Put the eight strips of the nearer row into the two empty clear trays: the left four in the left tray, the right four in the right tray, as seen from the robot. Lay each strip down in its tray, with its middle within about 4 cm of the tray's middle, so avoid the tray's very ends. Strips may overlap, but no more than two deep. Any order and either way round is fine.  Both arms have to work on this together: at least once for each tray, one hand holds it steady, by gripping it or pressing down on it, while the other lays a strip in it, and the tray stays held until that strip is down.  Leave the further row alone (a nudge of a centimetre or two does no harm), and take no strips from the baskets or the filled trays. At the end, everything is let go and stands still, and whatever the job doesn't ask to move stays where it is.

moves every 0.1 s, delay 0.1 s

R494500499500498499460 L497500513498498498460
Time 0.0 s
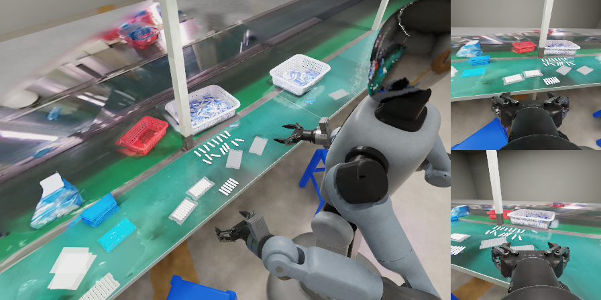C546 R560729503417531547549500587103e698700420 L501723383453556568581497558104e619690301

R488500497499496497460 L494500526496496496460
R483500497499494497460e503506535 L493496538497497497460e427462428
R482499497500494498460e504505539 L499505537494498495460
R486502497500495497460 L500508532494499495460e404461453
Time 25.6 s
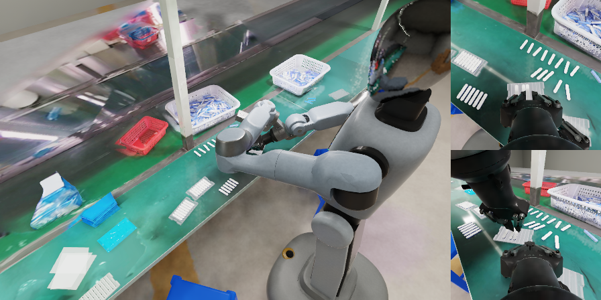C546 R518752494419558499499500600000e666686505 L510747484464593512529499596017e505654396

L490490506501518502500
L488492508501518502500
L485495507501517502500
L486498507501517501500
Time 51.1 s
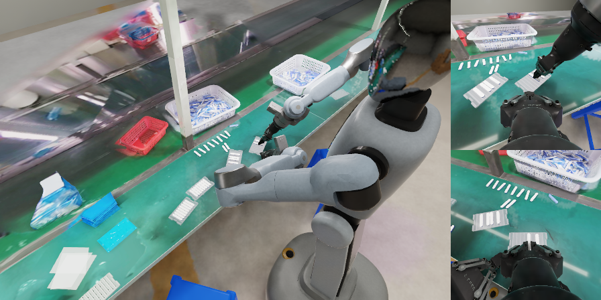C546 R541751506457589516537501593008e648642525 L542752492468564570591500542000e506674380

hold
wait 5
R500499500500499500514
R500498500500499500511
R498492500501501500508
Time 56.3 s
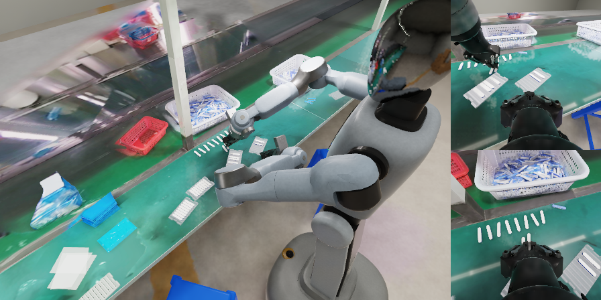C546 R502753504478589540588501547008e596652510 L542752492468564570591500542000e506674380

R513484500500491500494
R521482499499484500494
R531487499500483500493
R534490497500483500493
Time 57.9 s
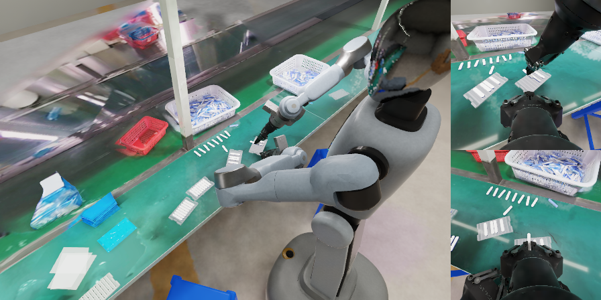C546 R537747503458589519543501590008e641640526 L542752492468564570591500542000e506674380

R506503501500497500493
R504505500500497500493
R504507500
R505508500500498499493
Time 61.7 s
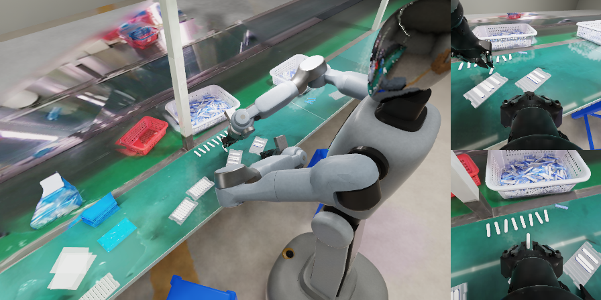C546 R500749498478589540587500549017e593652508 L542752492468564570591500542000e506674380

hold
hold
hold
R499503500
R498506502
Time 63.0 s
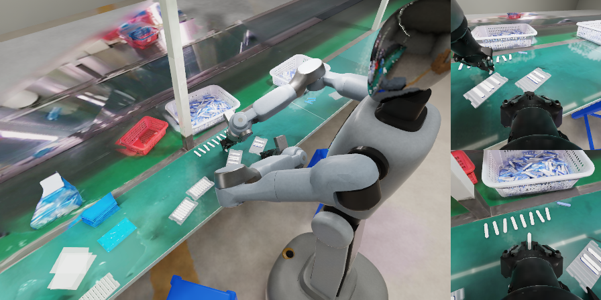C546 R499753499478589540588501547017e591654506 L542752492468564570591500542000e505674379

hold
R500500500500499500483 L499492493
R500500500500499500483 L498483488
R502494500500499500491 L497477489
R503488501500498500494 L499474495
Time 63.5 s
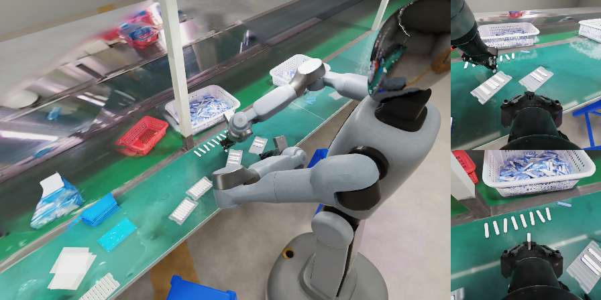C546 R499753499478589539588501548008e592653507 L541750488467566568591501542000e504673376

R512483501500491500494 L497476492e493494483
R522481499500485500494 L496478487e493495478
R532486498500483500494 L498482483
R534491495500483500494 L500483482
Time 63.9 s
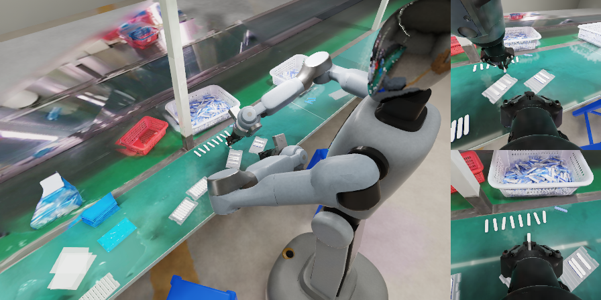C546 R507747500471589535578500563008e602648514 L539743481467566568590501543000e501670369

R526495495500489500494 L500486488
R526496495499489500494 L502489488
R531496496499486500494 L503489485
R528498500500490500494 L503490488
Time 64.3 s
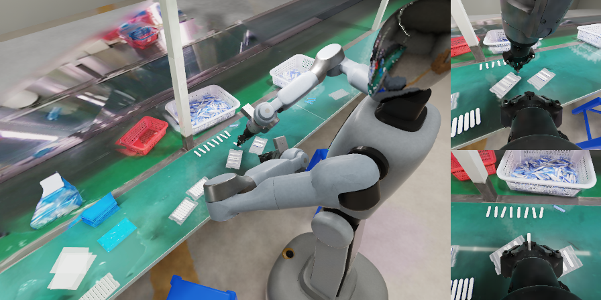C546 R517745499466589530567501574008e613645520 L538740475468565568591501542000e499668364

R526500496500489500494 L504491492e500501489
R529500495500487500494 L504492493e500503490
R528501499500490500494 L505495494
R521502497500490500494 L504495499
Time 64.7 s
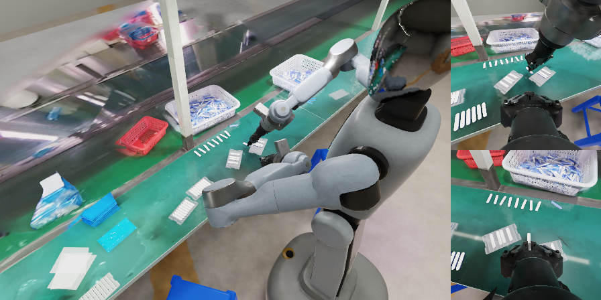C546 R528746499462589524554500584008e627641524 L539739470467565568591501542000e499668359

R518503498500491500494 L502496501
R517504499500492500494e524502502 L501496502
R513503498500493500493e520503501 L502496502
R511503498499496500493 L502496502
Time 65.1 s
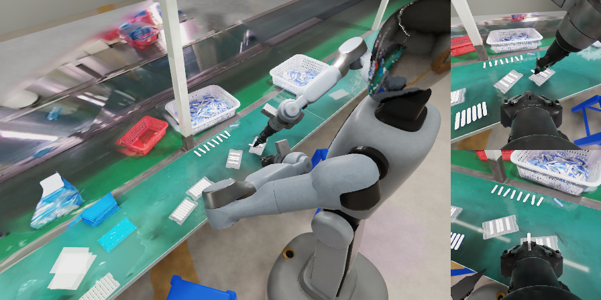C546 R536748498459589519542500591008e637641525 L539738470468565569591501542000e499668359

R506503499499497500493 L502497502
R505505500 L501497502
R503505500500498500493 L501497502
R503505501 L501497502
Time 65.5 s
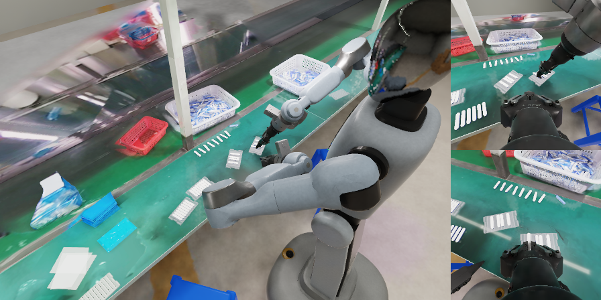C546 R538749497458589516538501593008e640641526 L540738470468565569591501542000e499668359

R504505501500499500493 L501497502
R503505501500499500493 L501497502
R502503501 L501497502
R501501501 L501497501
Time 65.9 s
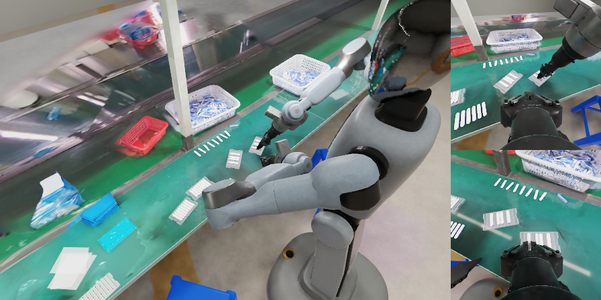C546 R539751498458589516537501593008e640642526 L540738470468565569591501542000e499668359

L501498501
hold
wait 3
R500499500500499500514
R500499500500499500511
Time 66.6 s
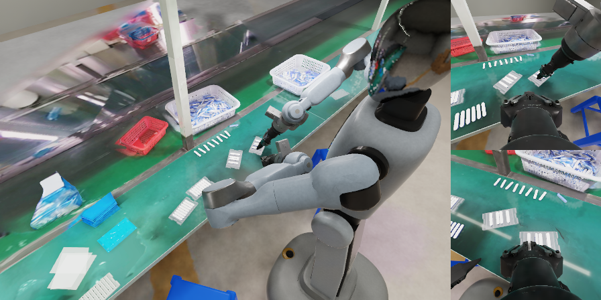C546 R539751498457589516536501593009e641641526 L540738470468565569591500542000e499668359

R501492500500500500508
R500485500
R510473495
R520464490
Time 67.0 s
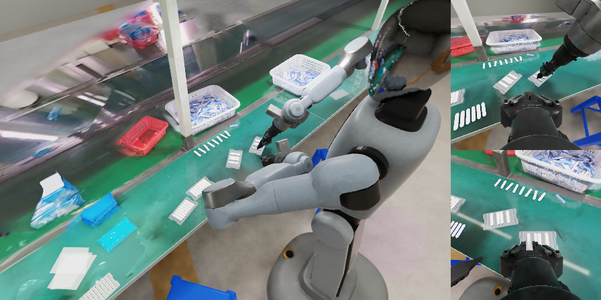C546 R540748498458589516537501593017e643640526 L540738470468565569591500542000e499668359

R523456487
R521450486
R510467492e521495497
R501488495e507502499
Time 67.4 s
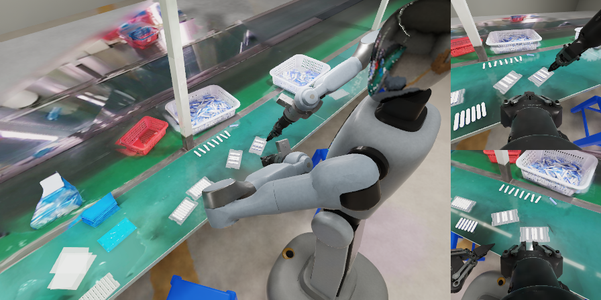C546 R549731495458589516537501593017e654634525 L540738470468565569591500542000e499668359

R500500498
hold
hold
hold
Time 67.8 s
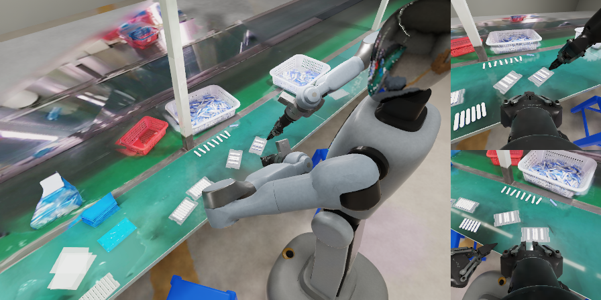C546 R550730494458589516536501593017e656634525 L540738470468565569591500542000e499668359

hold
hold
hold
hold
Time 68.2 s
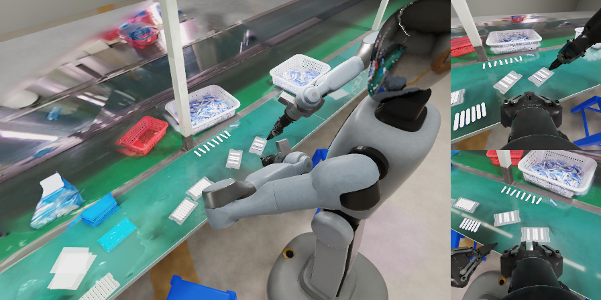C546 R550730494458589516536501593017e656634525 L540738470468565569591500542000e499668359

hold
hold
hold
hold
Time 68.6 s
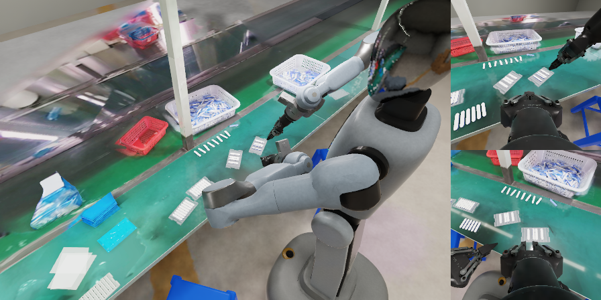C546 R550730494457589516536501593017e656634525 L540738470468565569591500542000e499668359

hold
hold
hold
hold
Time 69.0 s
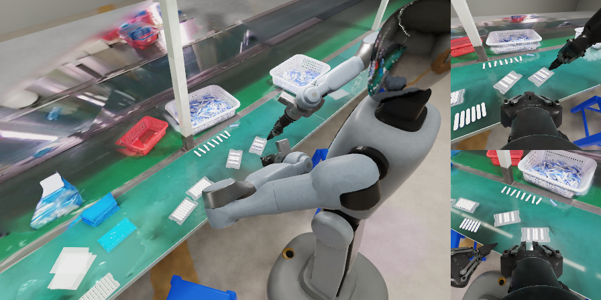C546 R550730494457589516536501593017e656634525 L540738470468565569591500542000e499668359

done
